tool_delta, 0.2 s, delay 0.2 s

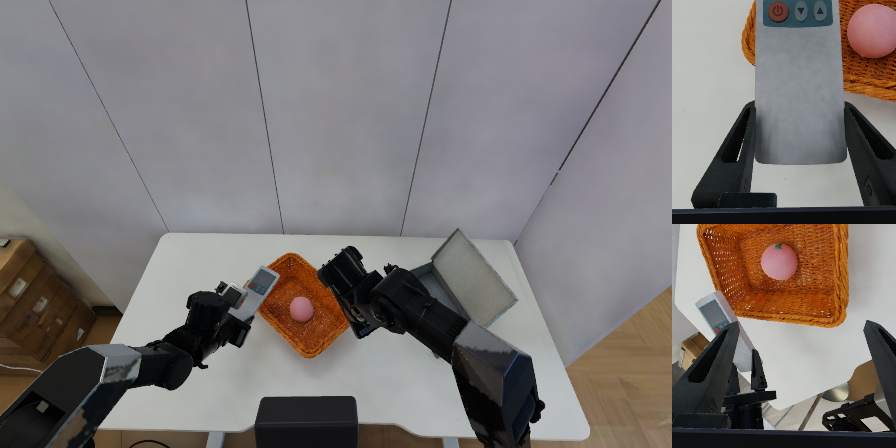R 23 640 369, -20 86 47, 48 51 -71, 87. L -223 740 412, 20 62 76, 88 22 -41, 57. Camera 898, 0 73 69, 100 0 0

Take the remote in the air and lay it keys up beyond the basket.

R500500500500500500501 L444409539515495464482
